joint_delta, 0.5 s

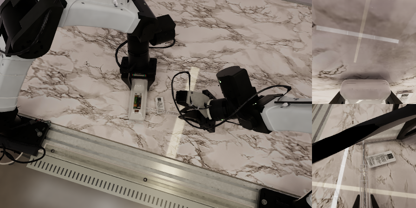R joints 50 102 39 10 -35 -34, 170 -58 36, -10 76 -64, 99 12 -2, 13. L joints -46 129 94 -66 18 -56, 230 95 15, -33 -9 -94, 22 -98 2, 51. Camera -101 -39 701, 39 9 -92, 28 -96 2

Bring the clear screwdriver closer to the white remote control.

R458521548433468439487 L499507497490495498479
